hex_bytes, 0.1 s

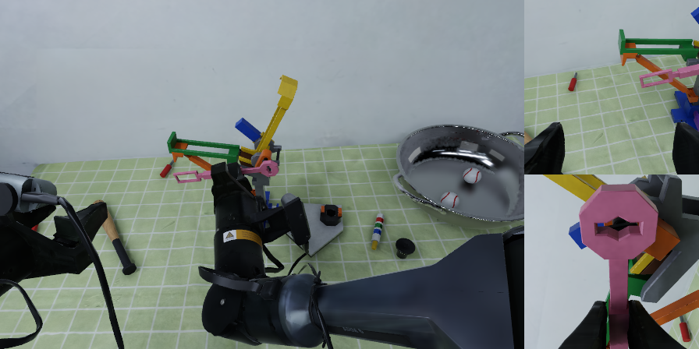R -65 351 357, -12 9 99, 20 98 -6, 10. L -229 266 227, 18 40 90, 98 4 -21, 59. Camera 547, -5 70 71, 100 7 0

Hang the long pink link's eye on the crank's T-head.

80680081E800800800FFF800800800800800800679
